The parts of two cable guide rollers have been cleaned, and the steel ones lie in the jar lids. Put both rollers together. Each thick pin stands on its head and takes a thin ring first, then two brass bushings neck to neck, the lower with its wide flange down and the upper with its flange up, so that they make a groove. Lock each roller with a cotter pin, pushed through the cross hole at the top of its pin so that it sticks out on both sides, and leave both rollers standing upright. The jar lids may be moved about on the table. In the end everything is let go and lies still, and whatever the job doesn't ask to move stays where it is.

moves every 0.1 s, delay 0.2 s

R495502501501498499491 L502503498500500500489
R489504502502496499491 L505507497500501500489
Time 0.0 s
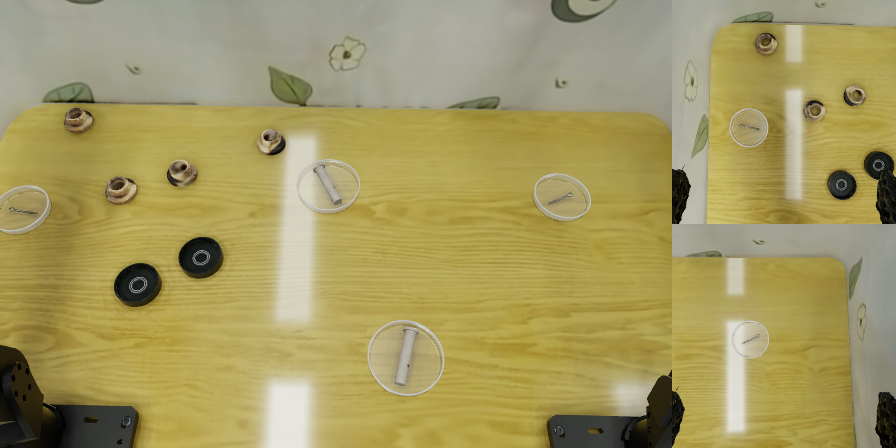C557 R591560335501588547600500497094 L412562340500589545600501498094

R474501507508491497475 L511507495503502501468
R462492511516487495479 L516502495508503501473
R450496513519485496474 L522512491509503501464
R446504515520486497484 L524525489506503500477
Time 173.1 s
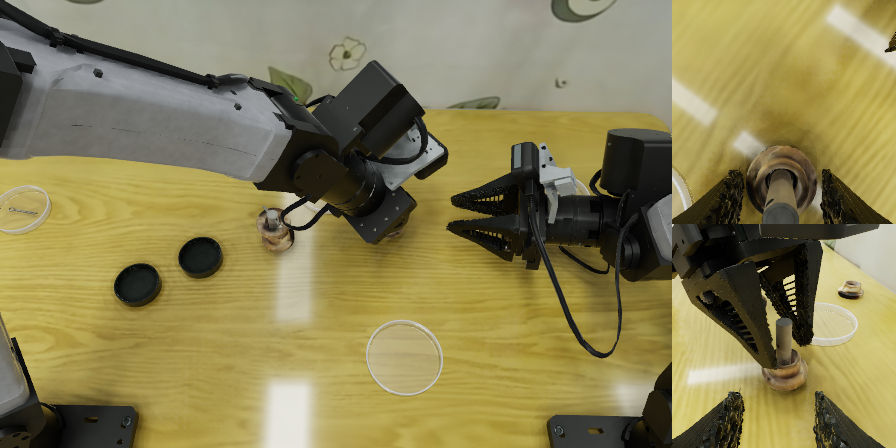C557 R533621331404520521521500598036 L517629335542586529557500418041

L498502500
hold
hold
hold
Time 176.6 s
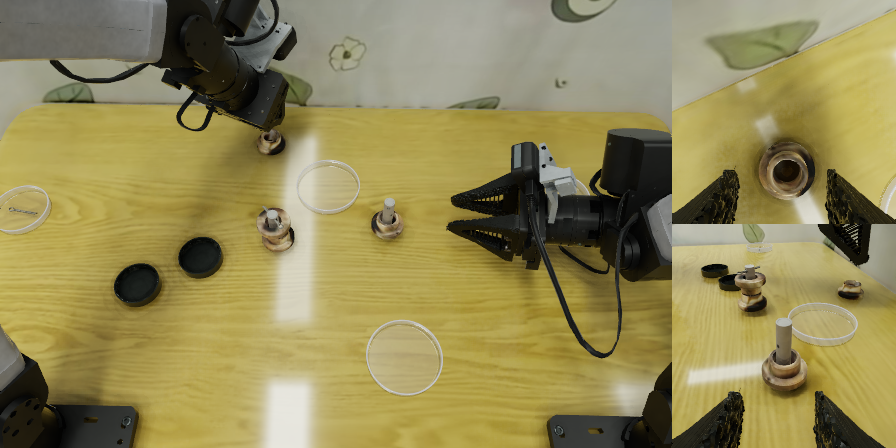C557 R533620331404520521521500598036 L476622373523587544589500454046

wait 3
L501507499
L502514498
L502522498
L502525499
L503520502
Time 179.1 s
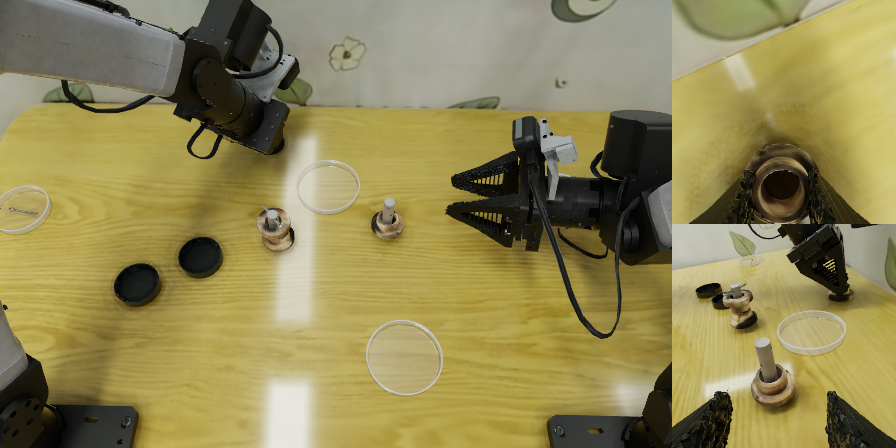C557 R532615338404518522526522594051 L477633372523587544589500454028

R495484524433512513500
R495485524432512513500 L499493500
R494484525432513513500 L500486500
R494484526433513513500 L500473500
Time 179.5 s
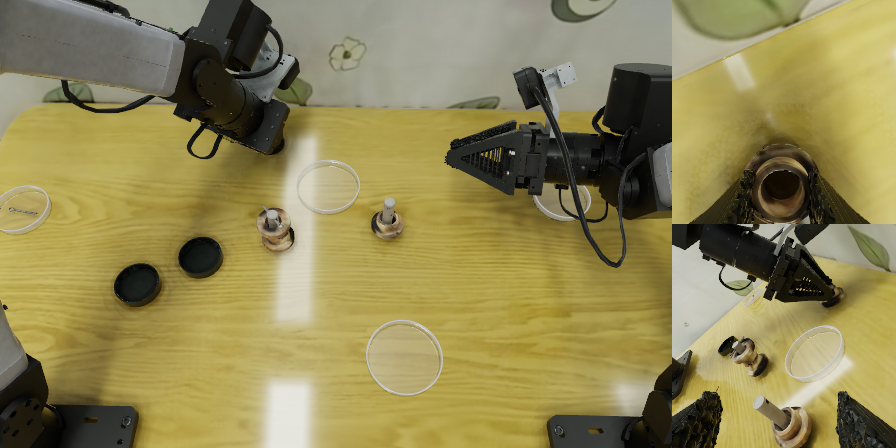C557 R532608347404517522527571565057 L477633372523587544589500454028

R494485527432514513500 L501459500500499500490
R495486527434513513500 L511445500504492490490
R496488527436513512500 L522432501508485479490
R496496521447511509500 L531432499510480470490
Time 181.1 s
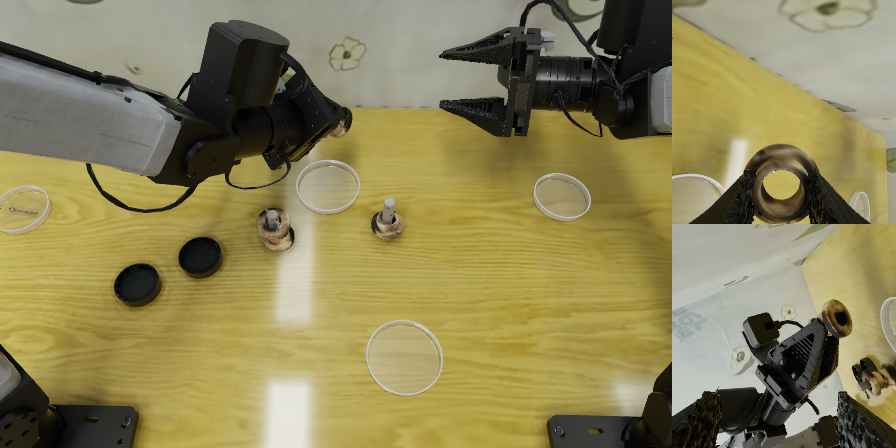C557 R529598361405518524508592463057 L502611362557550565558419510028

L537452493494497450490
L531463493494499457490
L525469493495500463490
L517471495499501473490
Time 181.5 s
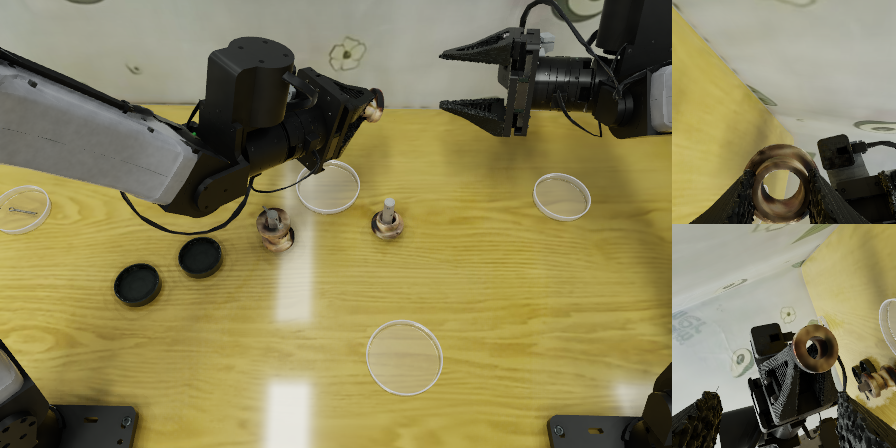C557 R529598361405518524508592462057 L511605360569530566520405522028

L510472497502501481490
L507473498504502487490
L505476498504502490490
L505481497504503493490
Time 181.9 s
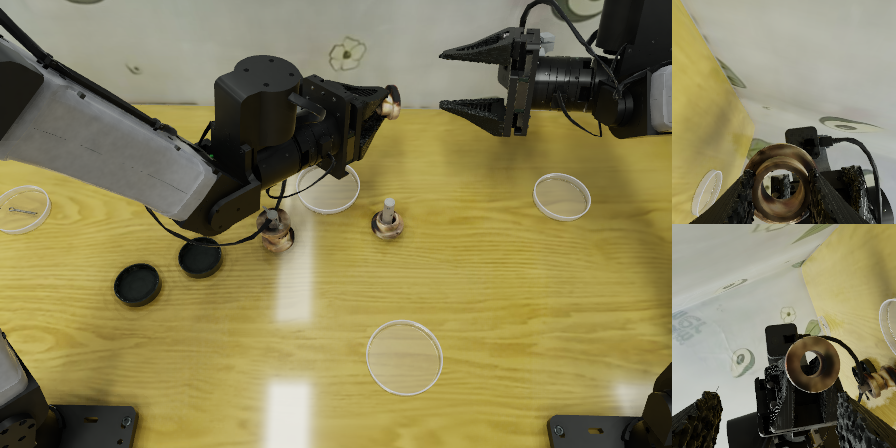C557 R529598361405518524508592462057 L514602360572520567503404526028

L505483497504503494490
L504485497504502495490
L503489497503502497490
L502493498
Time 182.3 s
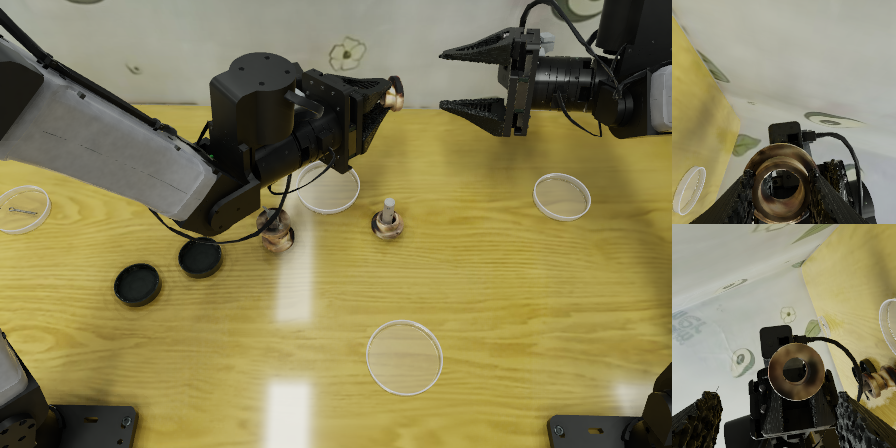C557 R529598361405518524508592462057 L515599360573515566499403524028

L501496499
L500498499
L499498500
L499498500
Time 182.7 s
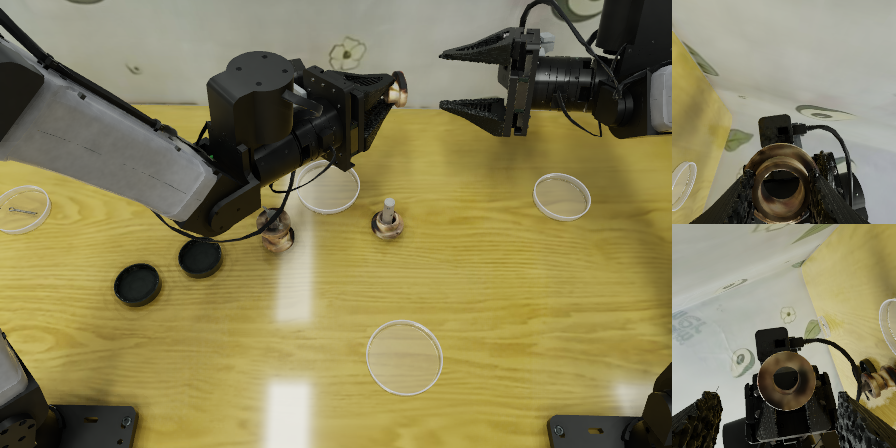C557 R529598361405518524508592462057 L516598359574514565498403523028

L499498500
hold
L499498500
L499498500
L500498500
L500498500
L500498500
R495501499500499501500 L500498500
R490502499 L500498500
R481504499501497502500
R475504499502496503500
R476502499503498503500
R479499500504500502500
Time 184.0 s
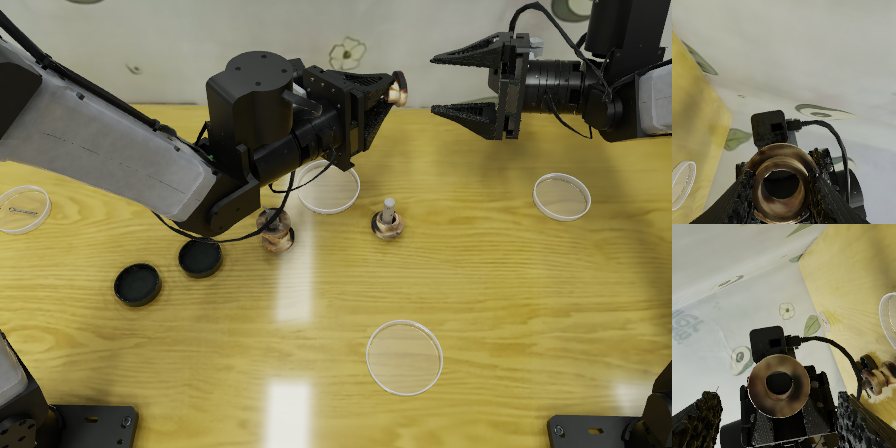C557 R525600360404518520508591459057 L516597359574513565497403523028

R484496501505502501500
R487498500504502500500
R493501501503503500500
R498502501502503500500
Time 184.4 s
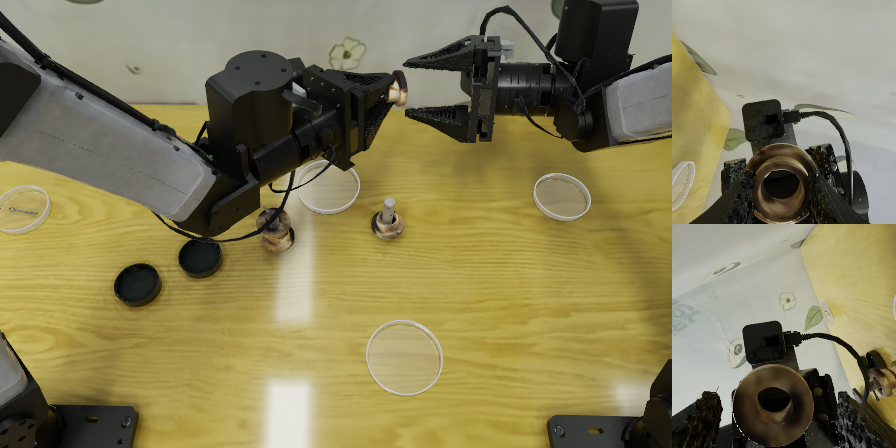C557 R518599359403516517508592461057 L516597359574513565497403523028

R500502502502503500500
R500503501502503500500
R501503500502503499500
R501503500502502499500
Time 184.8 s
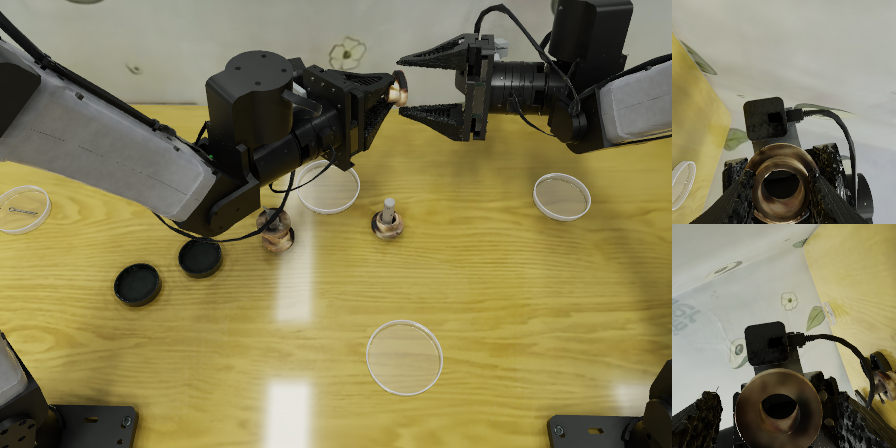C557 R517599360403515518507592461057 L516597359574513565498403523028

R500504499
R500503498
R500502498
hold
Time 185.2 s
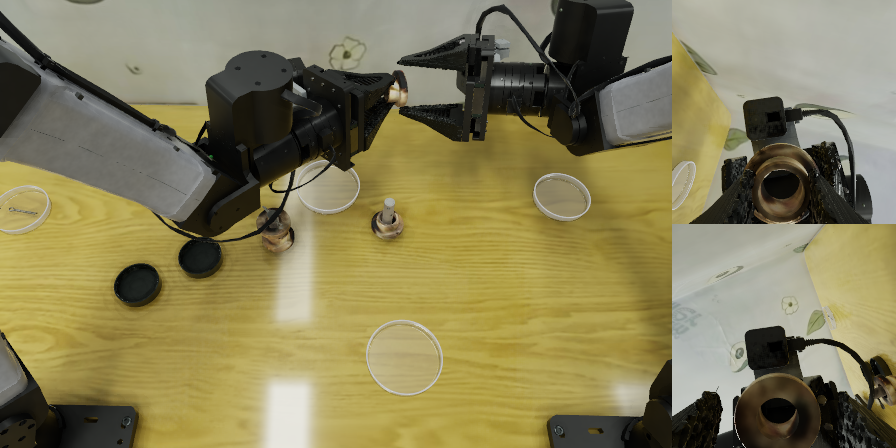C557 R517600360403516520507592461057 L516597359574513565498403523028

hold
hold
hold
R500498501501500500460
R500497501500500500460
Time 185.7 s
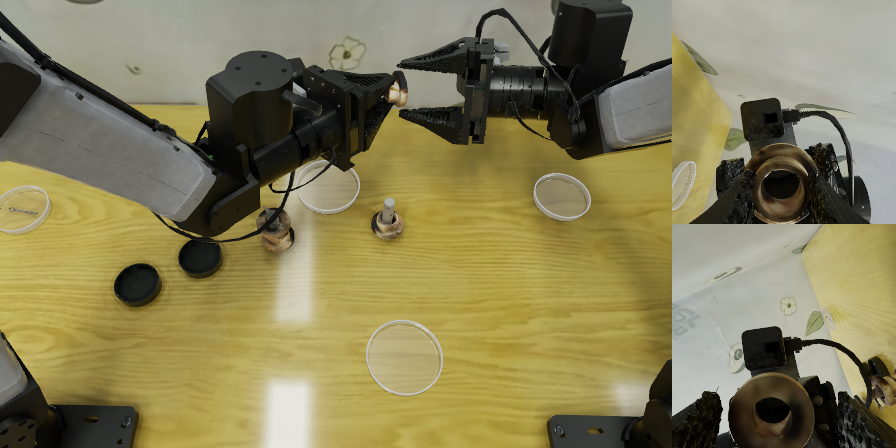C557 R518600360403516520507592461049 L516598359574514565498403523028

R500498501499500500460 L500498501
R500498501499500500461 L500498501
R500498501499500500461 L500498501
R500498501 L500498501
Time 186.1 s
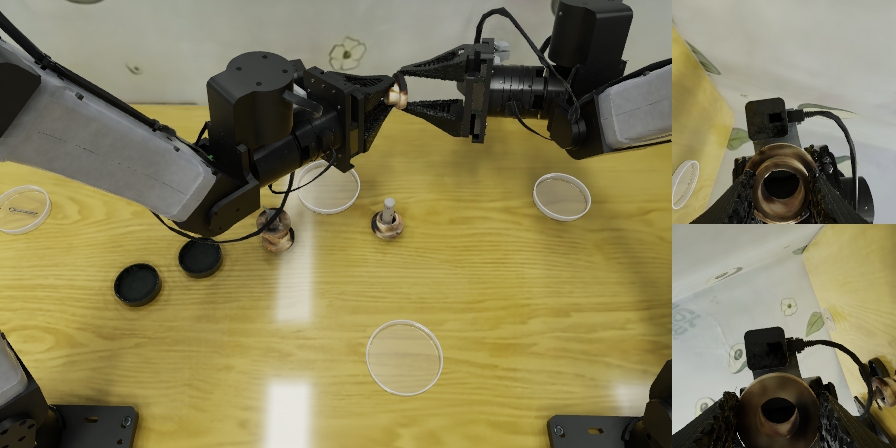C557 R518600360403516520507592462040 L516598359575514565498403523028

R500498501 L500498501500500499514
R500498501 L500498501500499499512
R500498501 L500498501500499499511
R500498501
R500497501
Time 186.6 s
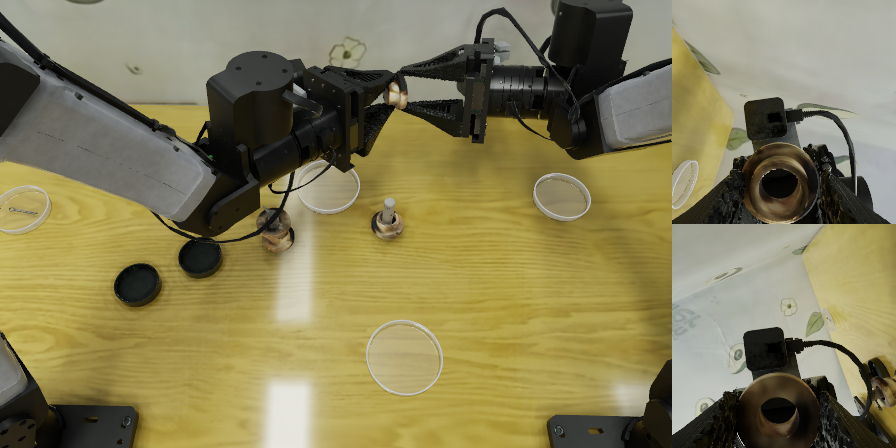C557 R518600360403516520507592461040 L516598359575514565498403523040

R500497501
R500496501
R500496501
R500495501
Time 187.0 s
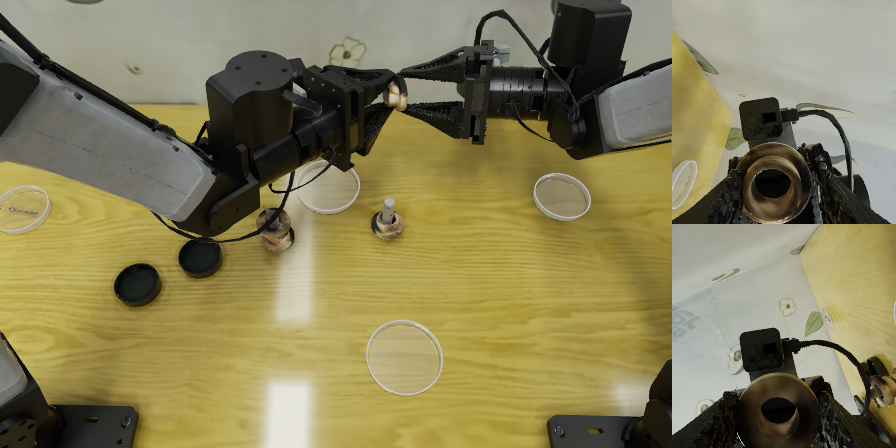C557 R518601360403516520507591460040 L516598359575514565498403523040

R500496501
R500496501
R500496501
R500497500
R500497500
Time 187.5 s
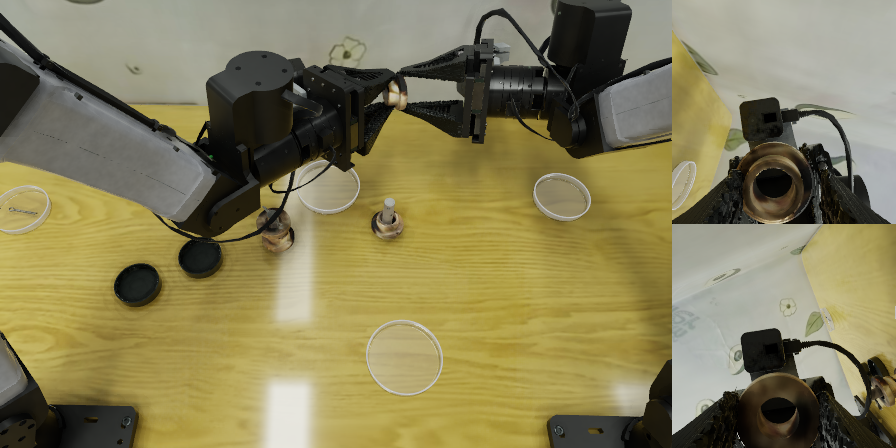C557 R518600360403516520507591460040 L516598359574514566498403523040

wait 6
L494496499
L488493497
R506500501501500499490 L473483497503500501500
R512502501502500498490 L461477496506501502500
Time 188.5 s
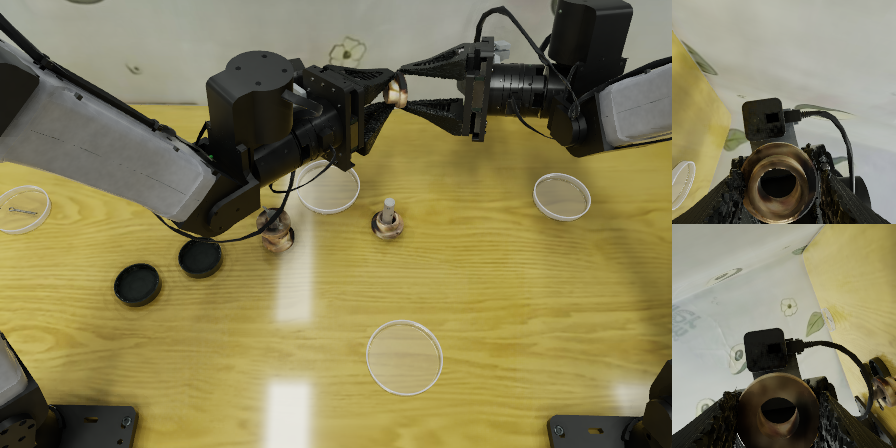C557 R517600360403516520507592461040 L516596359574513566497403522040

R509508494508502489490 L448495492508500514493
R506514486515504480490 L445520486509501527493
R500514480521504473490 L452544481507503539492
R497520477523502468490 L457554483506504545500
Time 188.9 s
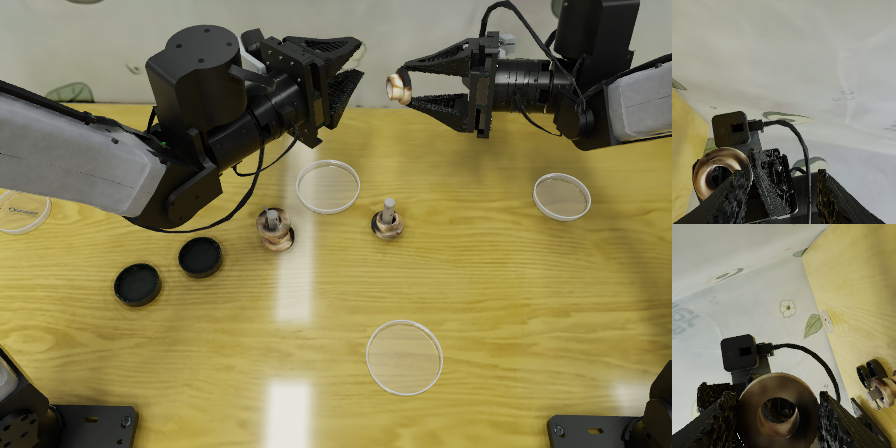C557 R519598360405520523512594467040 L501585359571507570498401511033

R496532475520499464490 L459551486507506547495
R500541477517498461490 L458549486508507548500
R503540479516496460490 L457549485507508549495
R504532482518493461490 L456550483505509549500
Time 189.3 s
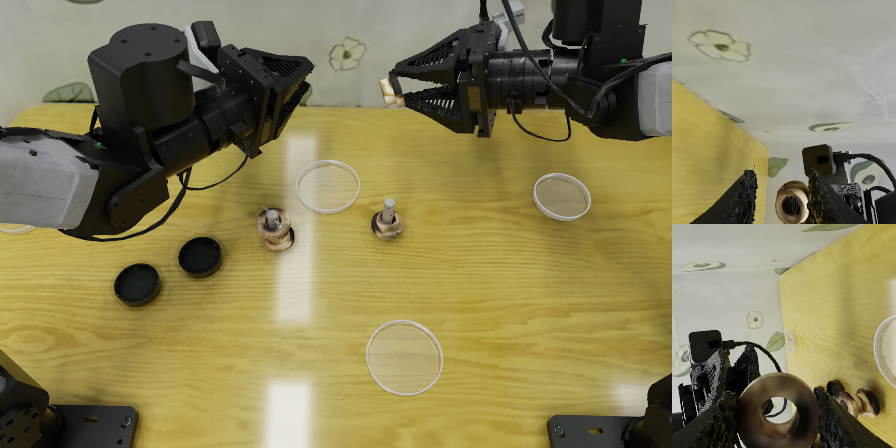C557 R516597353413539531538592492040 L489591357564523573534406499027

R503523485519489462490 L455549482503510549495
R503518487520486462490 L453549482502511549500
R504517486519483462490 L452548482500513549495
R505517485518482462490 L452546482499514549500
